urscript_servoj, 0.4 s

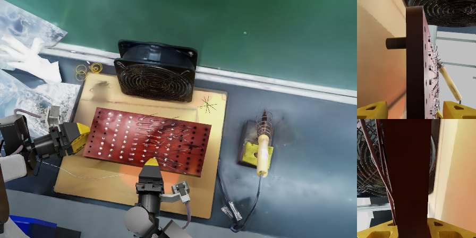R joints 58 113 23 76 51 98, 301 5 86, 98 10 -15, -14 -4 -99, 13. L joints 23 110 38 23 76 -45, 355 205 71, 52 -83 -19, 15 -13 98, 39. Camera 95 -97 1102, 32 6 -95, 17 -99 0
servoj([1.0092, 1.9635, 0.4087, 1.3225, 0.8946, 1.7190]) # right
rq_move(219) # right
servoj([0.3977, 1.9257, 0.6653, 0.3972, 1.3304, -0.7799]) # left
rq_move(149) # left

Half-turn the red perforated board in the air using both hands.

servoj([1.0104, 1.9579, 0.4058, 1.3185, 0.8856, 1.7345]) # right
rq_move(255) # right
servoj([0.5197, 1.8576, 0.8093, -0.2421, 1.4173, -0.2304]) # left
rq_move(147) # left
